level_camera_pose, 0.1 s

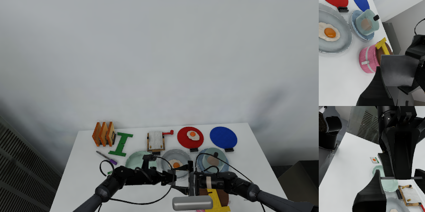R 45 723 288, -94 28 20, 5 -45 89, 61. L 26 734 297, 86 48 18, 51 -76 -40, 59. Camera 959, -2 71 70, 100 2 0
R511681322406528520505455589061 L506684324586548518551424460059

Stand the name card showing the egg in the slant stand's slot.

R511681322406528519505456589020 L506684324586548518551424459074
